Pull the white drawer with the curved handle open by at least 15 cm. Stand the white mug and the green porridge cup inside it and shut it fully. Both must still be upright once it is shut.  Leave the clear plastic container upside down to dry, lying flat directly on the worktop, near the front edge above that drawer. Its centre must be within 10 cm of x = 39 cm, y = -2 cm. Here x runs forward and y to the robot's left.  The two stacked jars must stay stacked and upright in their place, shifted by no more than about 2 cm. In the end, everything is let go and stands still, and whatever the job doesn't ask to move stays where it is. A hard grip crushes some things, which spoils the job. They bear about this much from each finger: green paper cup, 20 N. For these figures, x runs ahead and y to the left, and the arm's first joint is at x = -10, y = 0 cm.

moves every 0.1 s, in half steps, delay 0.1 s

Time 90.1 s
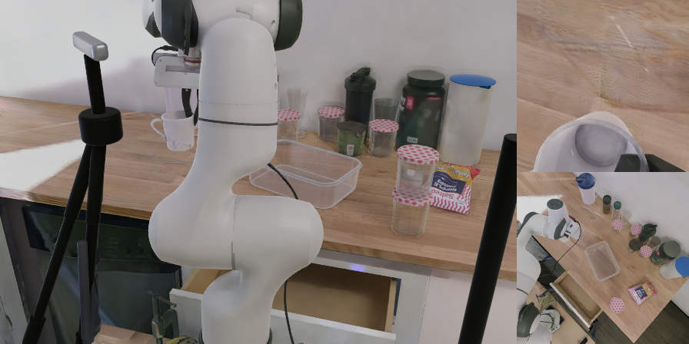C527 R462619553494599490600506500007e492533444

R556490426505506498494
R555494421506506501494
R559496413506506501494
R549498427507504499494
R548500421507506499494
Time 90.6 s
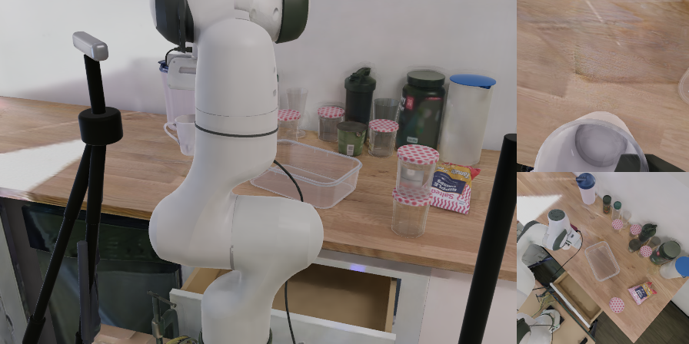C527 R472617541494599490600505494007e493529432

R546504416507506499494
R548508408505508498494
R542506423507506499494
R540510419507506499494
R539512416507506499494
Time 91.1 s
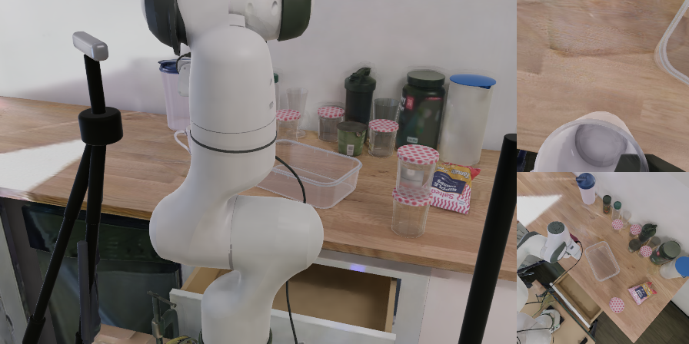C527 R479618528495599489599504488007e493526419

R542518407505506498494
R535514423507504499494
R534516421507506499494
R533520415507506499494
R535524407507506499494
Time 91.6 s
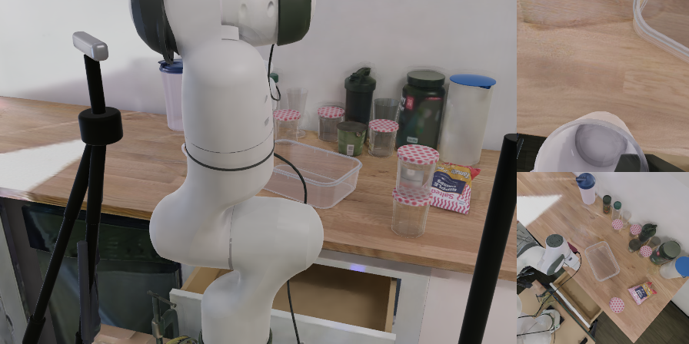C527 R485621515496599487599502483007e492526406

R528522424507504499494
R529522422507506499494
R529524418507506499494
R533528411507508499494
R527524426509506500494
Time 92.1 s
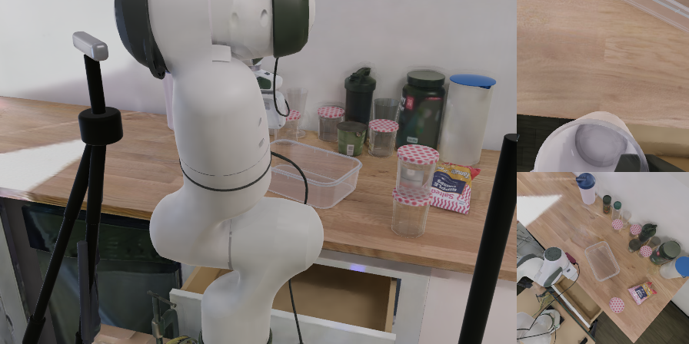C527 R490625500496599485598501478007e491527394

R526526423509506500494
R528528420510506499494
R532534413508506498494
R528528428508506498494
R523546442508504498494
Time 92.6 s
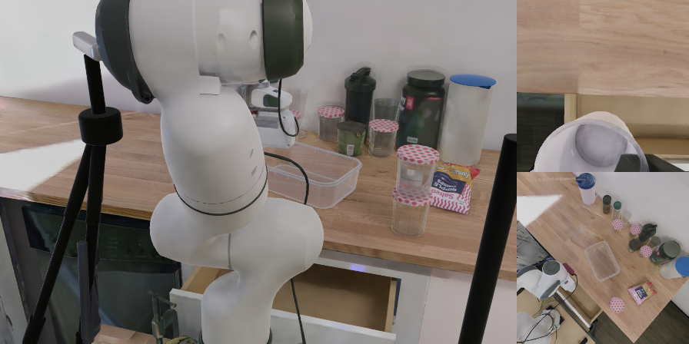C527 R494630486496599484596500473007e489530383

R521564452508502498494
R521582457508502498494
R517568468507502499494
R515574481507500499494
R511578492509500500494
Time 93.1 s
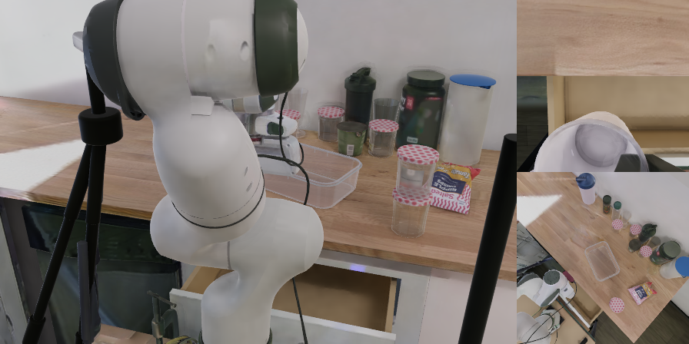C527 R496642479496599485596499471007e488532379

R510590499507498499494
R507578499
R504584500
R505590503
R504600502
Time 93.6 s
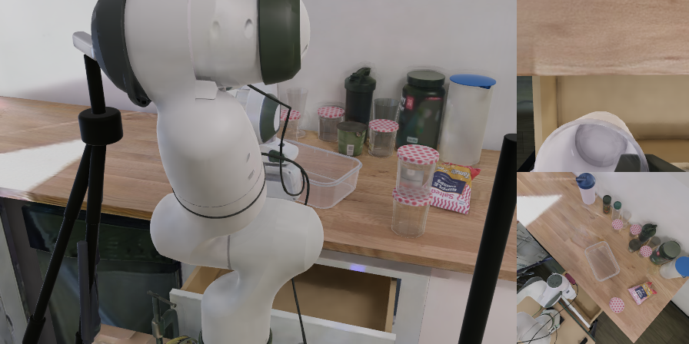C527 R496656479497599487595499470007e489529386

R504584500
R504586502504498502494
R505590507505498503494
R505596507508496502494
R505584503506496501494
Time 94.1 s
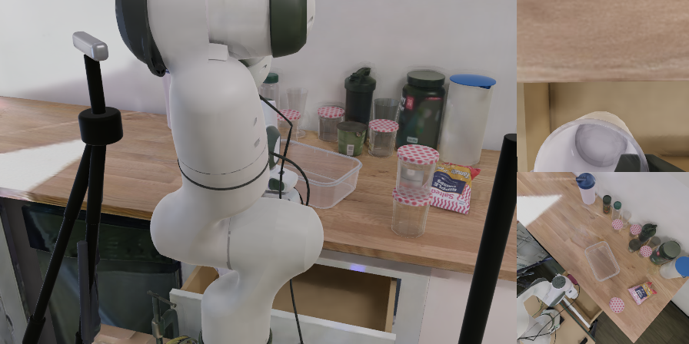C527 R496671480496599489595501470007e492526401

R506576501505496503494
R505566503507496504494
R507558504508496502494
R508552502508496502494
R509544500508496502494
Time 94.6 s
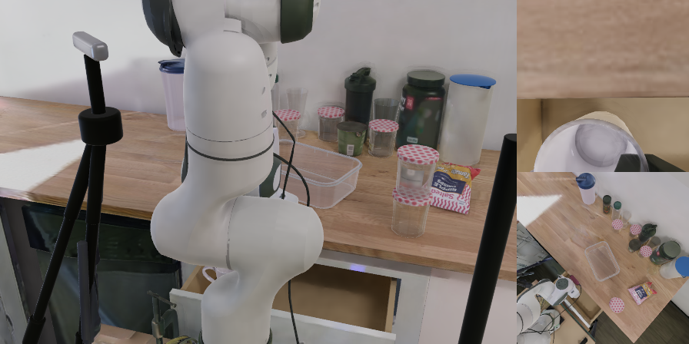C527 R496683481494600492595503470007e495526418

R509536500506496501494
R507528499506496501494
R506524501506496501494
R506522501507496499494
R504522502507496499494
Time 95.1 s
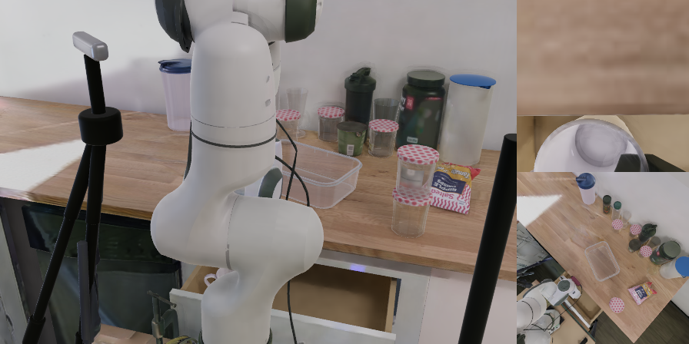C527 R497688481493600494595505469007e496527426

R502518501507496499494
R502512501504496500494
R503506499504494500494
R504502502505494498494
R503500504505494498494
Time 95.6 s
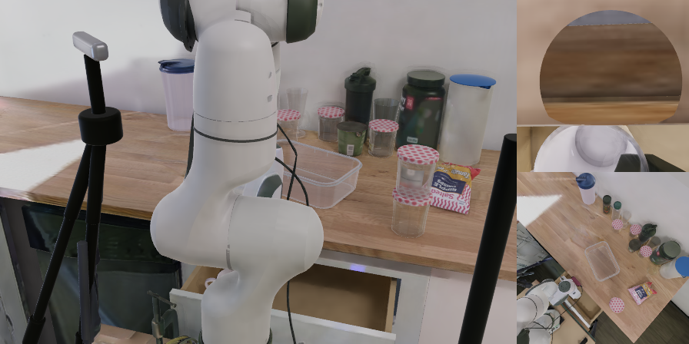C527 R497690481493600495595505469007e497528430

R503500504504496497494
R504500502504496497494
R504500502504496497494
R504500502504496497526
R504500502504496497526
R502500501504496497518
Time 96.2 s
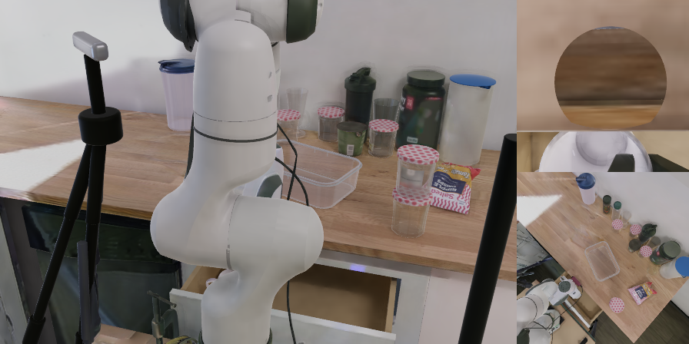C527 R497690481493600495595505470030e497528430

hold
R500502496
R499502493
R499502493
R499502493
R499502493
R499502493
R499504493
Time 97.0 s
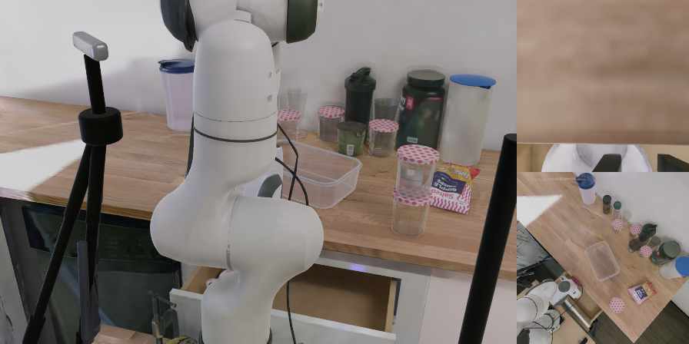C527 R497690482494600496596505471032e497528430

R500504491
R499502493
R501502494
R500502496
R500502496
R500502496
R500502496
R500502496
R500502496
hold
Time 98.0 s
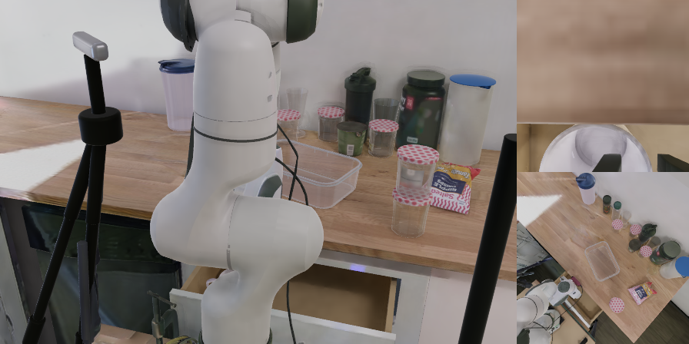C527 R497690481494600496596505471032e497528430

hold
hold
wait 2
R500464500494498499500
R500430500489498496500
R502390501486500497500
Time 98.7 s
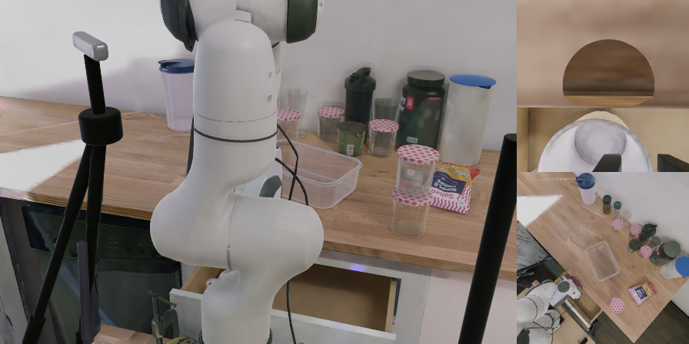C527 R497689480495600493596503472032e496527425

R507358508487500495500
R517334511493502496500
R519322511
R523318508
R524318506
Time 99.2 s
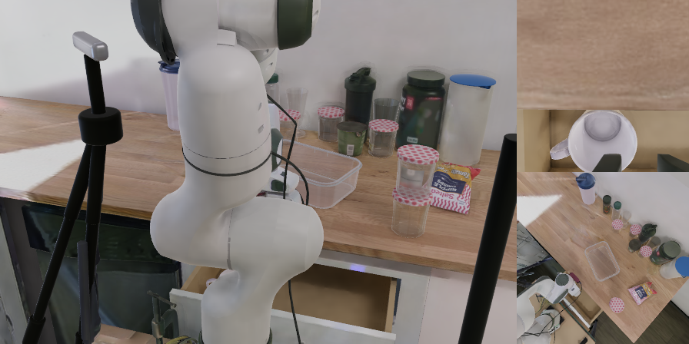C527 R497664484496599488596501472032e493526402

R530326516
R534332530501504498500
R539368546
R541400559498506499500
R541428568496508500500
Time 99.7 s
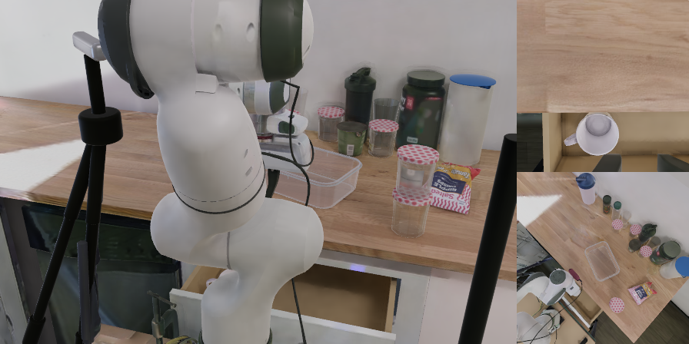C527 R502637491497600492595501469032e490529386

R531454551493506501500
R531472560490508501500
R532482570490508501500
R537484582492510502500
R531486569492508502500
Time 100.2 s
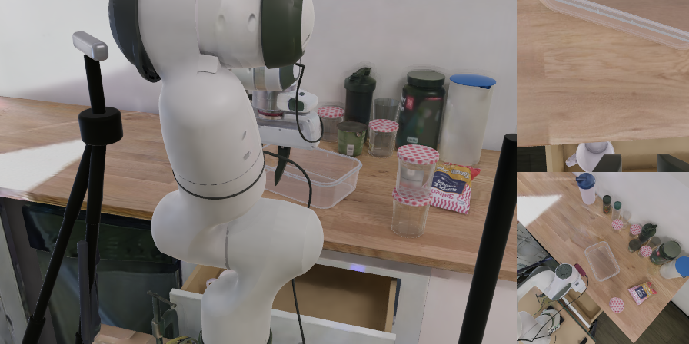C527 R508632503497600493593500464032e491527395

R534488576493508501500
R535488583495508502500
R539486592496510500500
R531488576495508502500
R532490579496508503500
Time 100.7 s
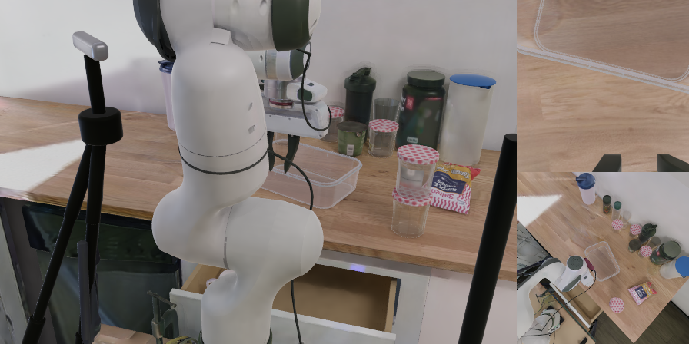C527 R514631516497600493591500458032e494526409

R534490584496508503500
R538488594497510501500
R531490576497508501500
R532492579497508501500
R533490582497508501500
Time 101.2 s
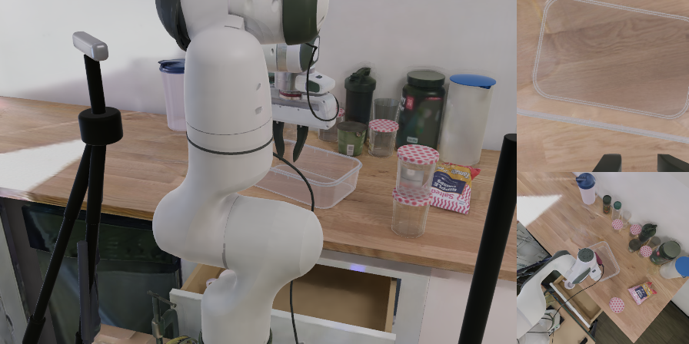C527 R520631530497600494588500453032e498527422

R537488591497510501500
R530488575497508501500
R533492577497508501500
R534492580498510499500
R539492587501512498500
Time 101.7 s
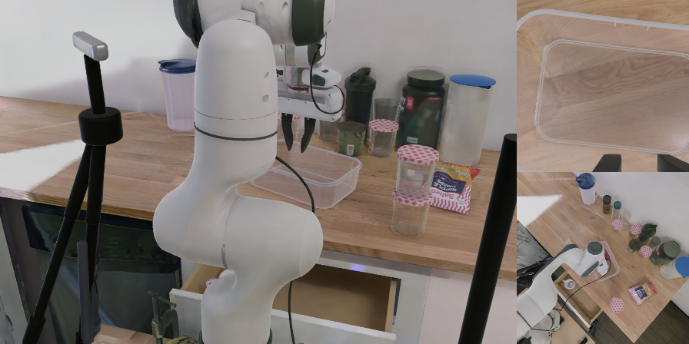C527 R526630543499600497585500447032e502529433

R531492572500508500500
R534494576501510498500
R537496582505512496500
R541496591506514494500
R534498576505510496500
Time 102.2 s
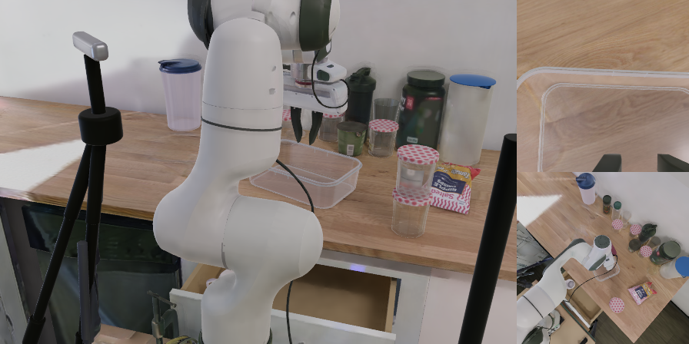C527 R532630557502600500580498441032e505533443

R537502579508510493500
R542504587512512491500
R546504596516514488500
R535502578511512492500
R535504578512512491500
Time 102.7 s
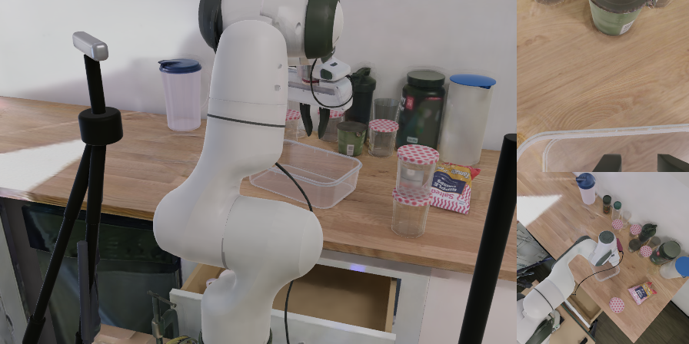C527 R540632570510599508575498434032e507538451

R538504585516514488500
R542504589517516486500
R534504576513514489500
R531504569512512491500
R529502564510510490500
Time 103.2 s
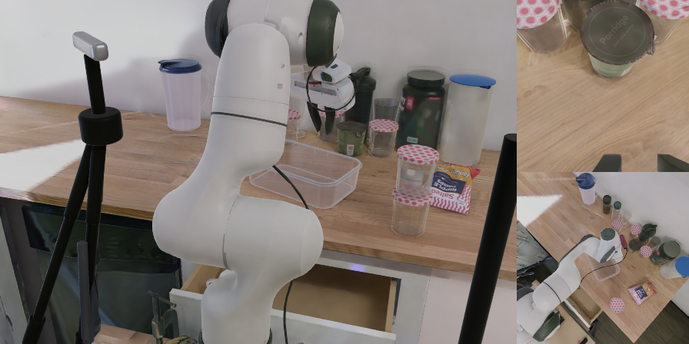C527 R546634582519597516568498427032e508543458

R528500557509508491500
R523500549508508493500
R520500543507506495500
R518500537506506494500
R516498534505504496500
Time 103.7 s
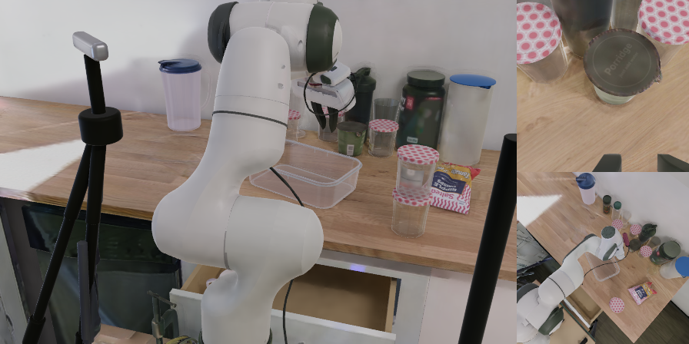C527 R550635589525595520565499424032e509546462

R515498531505504496500
R513498530504504497500
R514498528504504497500
R512496525
R510496519
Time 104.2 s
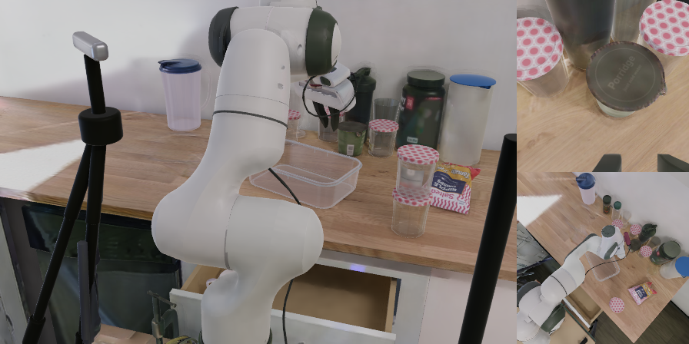C527 R552635593527594522563500422032e509548464

R506496515
R505496512
R503496511
R503496511
R504496509
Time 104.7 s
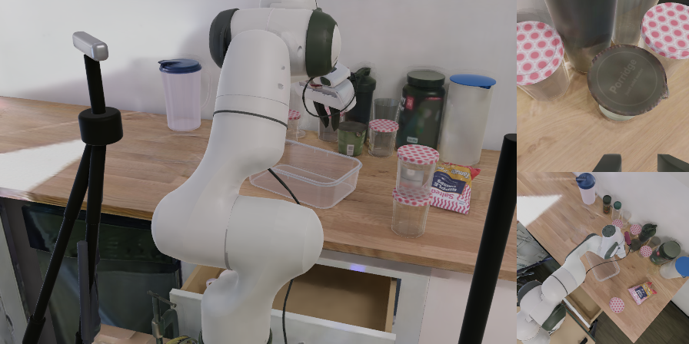C527 R552635593528594522562500422032e509549465

R505496507
R504498505
hold
hold
hold
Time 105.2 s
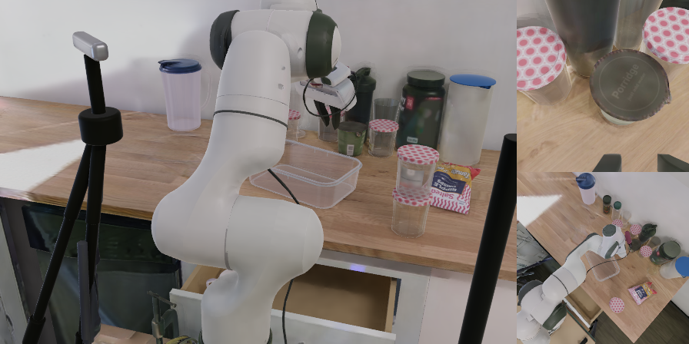C527 R553635595528593523562500422032e509550466

hold
hold
hold
R497500496
R497500496
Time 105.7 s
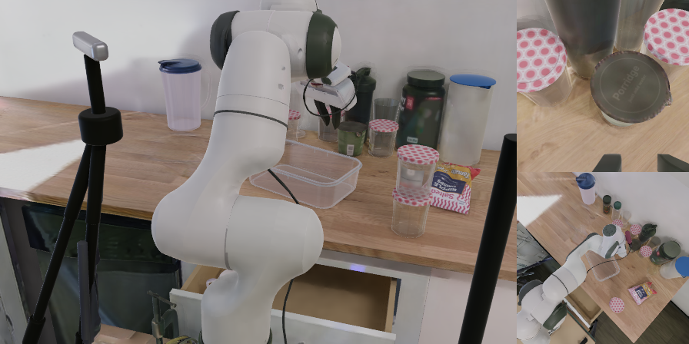C527 R553635595528593523562500422032e509550466

hold
hold
R510526508502502496540
R521552516504502493540
R529568523508504490534
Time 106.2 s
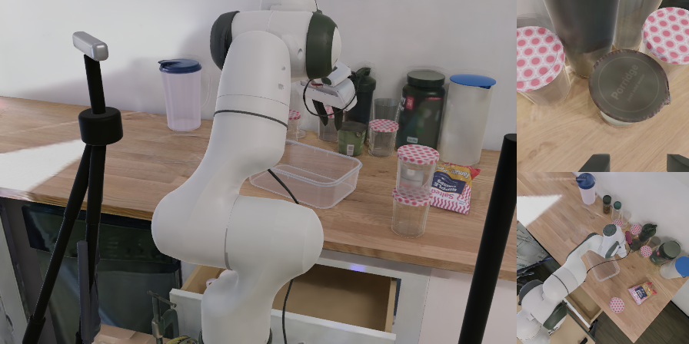C527 R554637595529593522562499421068e509551467

R536578534511504488515
R537574536511504488505
R534562537512504491500
R526542532511504492500
R526526532510502494500
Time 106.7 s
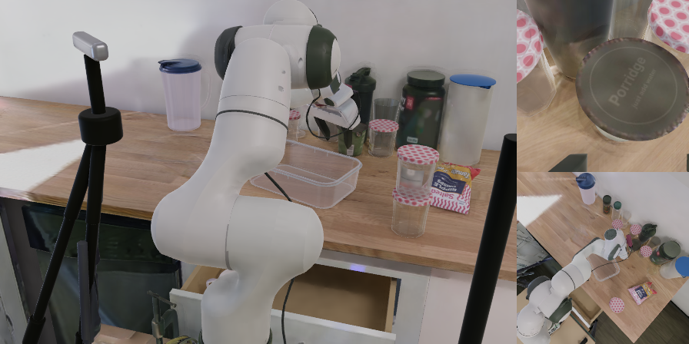C527 R560651598534591524560498420082e510558472

R525514530507502495500
R525508530507500495500
R522506526506500497500
R522506523505500498500
R521506520
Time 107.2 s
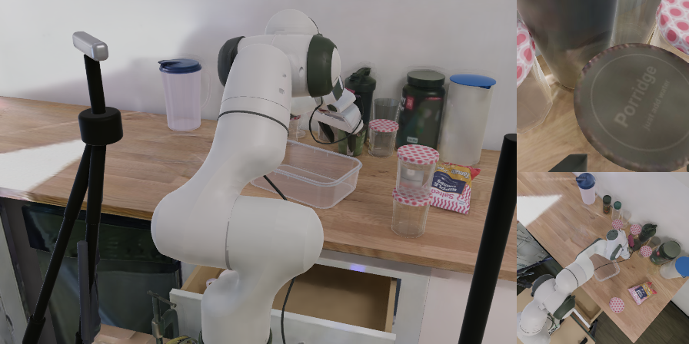C527 R563653602536590525559498420082e511562475

R522506519
R523508517
R523508517
R517506514
R512504511
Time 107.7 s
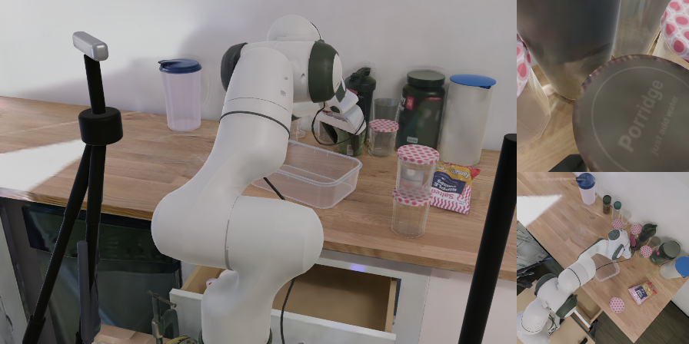C527 R566655604537589525559499419082e512565477

R508502507
R504500505
R504500502
hold
hold
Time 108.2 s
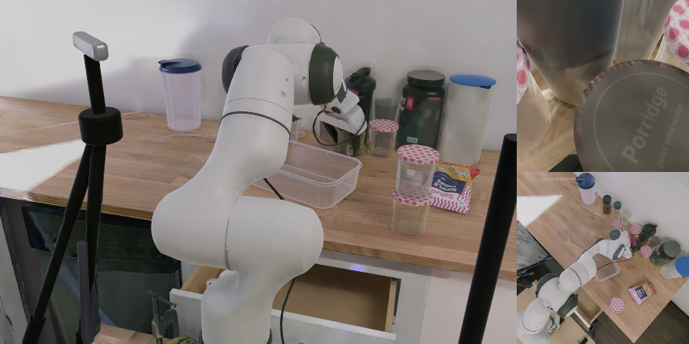C527 R567655605537589526559499419082e513566478

hold
hold
hold
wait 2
R496500503
R496500503
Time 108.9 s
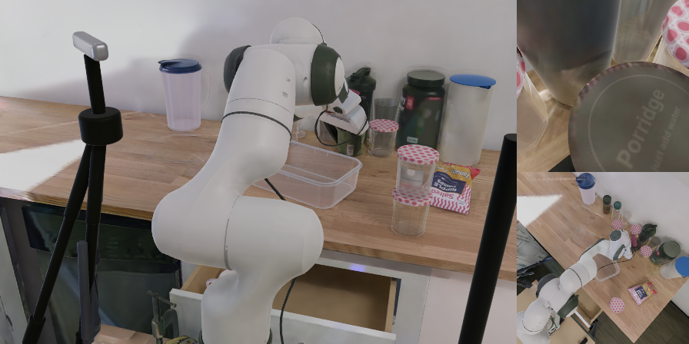C527 R567655605536589526559499420082e513566477

hold
hold
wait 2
R502500501501500498495
R502500501501500498495
R502500501501500498495
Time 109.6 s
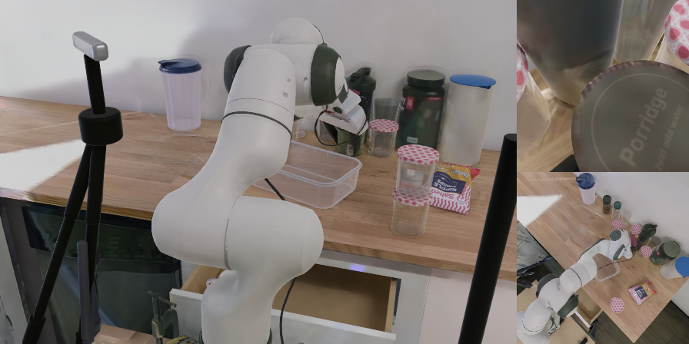C527 R567655605536590526559500420078e513566477

R502500501501500498495
R502500501501500498495
hold
hold
hold
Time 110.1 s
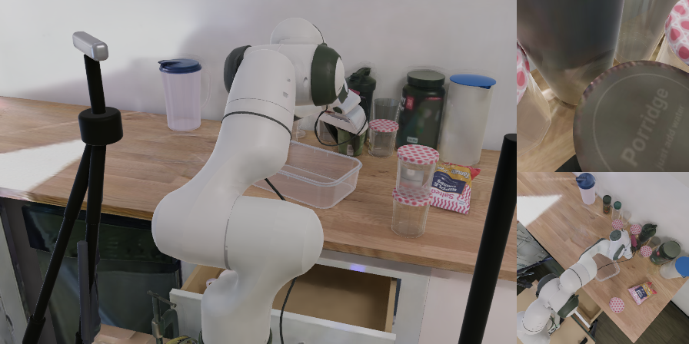C527 R567655605536589526560500420075e513566477

R501500498501500498508
hold
hold
hold
hold
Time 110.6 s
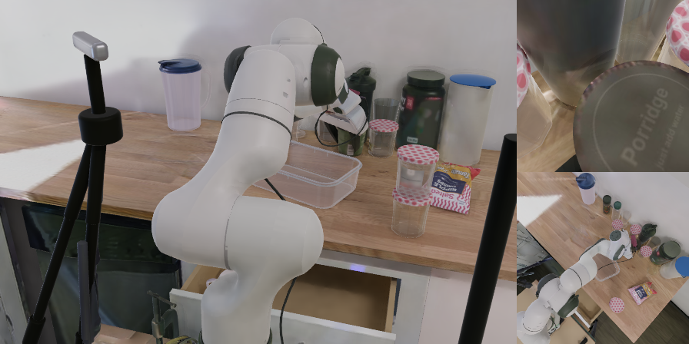C527 R567655606536589527560500420075e513566478

hold
R500500496
R500500496
R500500496
R500500496
R500500496
R500500496
R499500497
R499500497
R500500496
R499500497
R499500497
R499500497
R499500497
R499500497
R499500497
R499500497
R499500497
R499500497
R499500497
R485496490
R471490482
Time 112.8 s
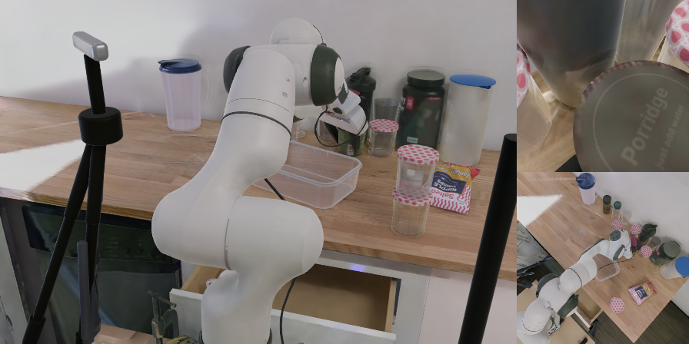C527 R567655605537589527560500420075e513565477

R455472469
R444454460
R449412452
R459376446
R470352438
